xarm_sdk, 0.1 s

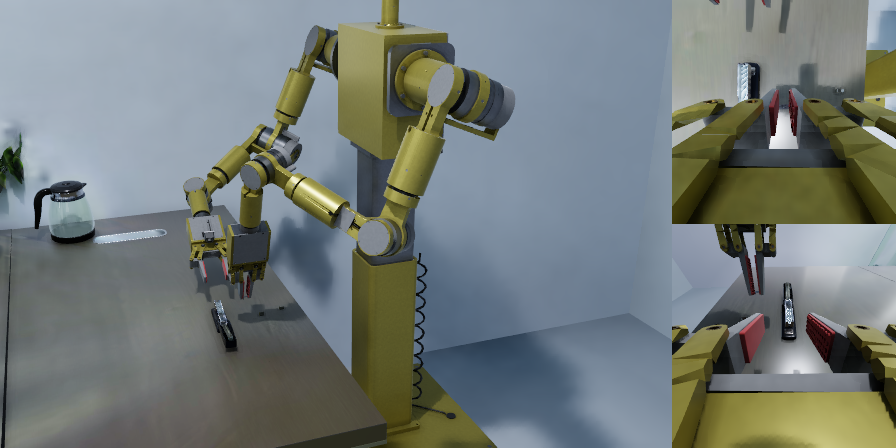R 464 -4 77, 4 91 -41, 100 -5 0, 48. L 418 111 77, 0 -35 -94, -100 0 0, 11. Base. Camera 810 1784 872, -33 -88 -34, -94 35 0
right.set_servo_cartesian([464.4, -4.3, 77.5, -180.0, -66.1, 87.2])
right.set_gripper_position(488)
left.set_servo_cartesian([418.3, 110.8, 76.6, -179.9, -20.5, -89.8])
left.set_gripper_position(112)
base.move(0.0, 0.0, 0.0)

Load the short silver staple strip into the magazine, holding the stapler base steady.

right.set_servo_cartesian([466.2, -1.9, 76.6, -180.0, -66.0, 87.2])
right.set_gripper_position(509)
left.set_servo_cartesian([420.3, 113.2, 77.3, -179.9, -20.5, -90.4])
left.set_gripper_position(50)
base.move(0.2, 0.1, 0.0)
